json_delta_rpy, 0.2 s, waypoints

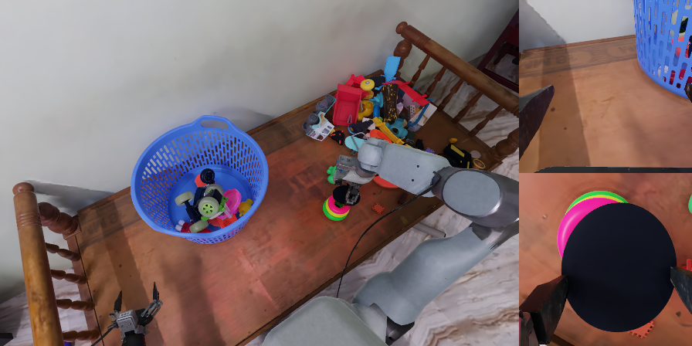R 334 -476 123, 1 -1 -100, 69 -72 2, 79. L 420 324 170, 93 -27 -26, -28 -96 0, 101. Camera 120 57 1081, 43 -26 -86, -52 -86 0

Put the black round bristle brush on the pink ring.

{"right": {"position": {"x": 0.2, "y": 21.8, "z": -1.0}, "rotation": {"roll": 0.7, "pitch": 0.8, "yaw": 1.4}, "grip": 0.38}}
